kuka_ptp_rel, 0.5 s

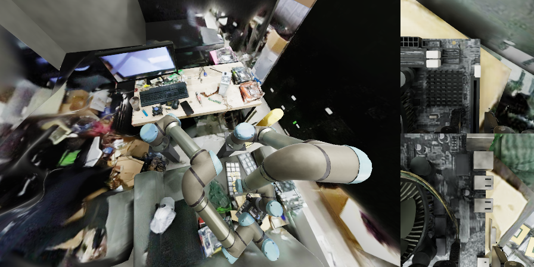R joints 265 -55 132 -169 -92 225, -447 -396 -132, -3 4 -100, 76 65 0, 32. L joints -52 -16 38 -112 -90 -182, -598 -337 -129, 0 0 -100, -65 76 0, 26. Camera -294 -4 874, 39 -2 -92, -2 -100 1

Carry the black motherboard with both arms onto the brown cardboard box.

R: PTP_REL {A1 -0.03, A2 -4.30, A3 0.32, A4 3.89, A5 0.01, A6 -0.03}
R: GRIP(32.5)
L: PTP_REL {A1 -0.01, A2 -1.89, A3 0.13, A4 1.75, A5 -0.01, A6 0.00}
L: GRIP(26.0)
